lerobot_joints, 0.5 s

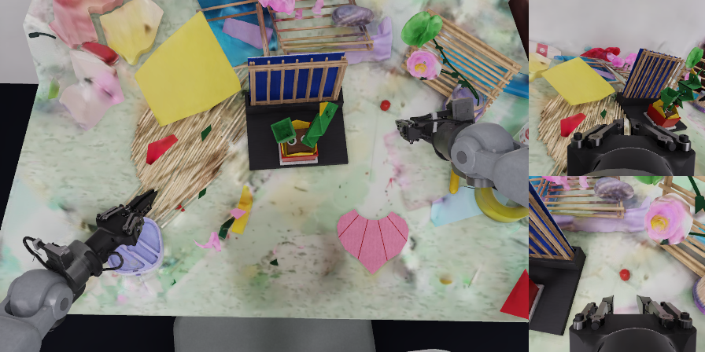R joints 37 31 -110 91 118 -10 12, 577 -317 91, 53 18 -83, 13 -98 -12, 35. L joints 62 -17 9 -102 -74 -7 16, 453 221 163, 70 -63 -34, -53 -77 35, 9. Camera 124 37 1326, 28 -3 -96, -11 -99 0
{"right_j1.pos": 36.9, "right_j2.pos": 31.4, "right_j3.pos": -110.1, "right_j4.pos": 91.1, "right_j5.pos": 118.0, "right_j6.pos": -9.8, "right_j7.pos": 11.8, "right_grip.pos": 39, "left_j1.pos": 61.8, "left_j2.pos": -16.5, "left_j3.pos": 8.9, "left_j4.pos": -102.4, "left_j5.pos": -73.7, "left_j6.pos": -7.3, "left_j7.pos": 15.6, "left_grip.pos": 10}

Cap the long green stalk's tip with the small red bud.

{"right_j1.pos": 31.6, "right_j2.pos": 41.5, "right_j3.pos": -107.1, "right_j4.pos": 83.8, "right_j5.pos": 125.5, "right_j6.pos": -9.1, "right_j7.pos": 19.3, "right_grip.pos": 40, "left_j1.pos": 62.6, "left_j2.pos": -13.9, "left_j3.pos": 8.4, "left_j4.pos": -100.6, "left_j5.pos": -74.3, "left_j6.pos": -8.4, "left_j7.pos": 18.5, "left_grip.pos": 10}
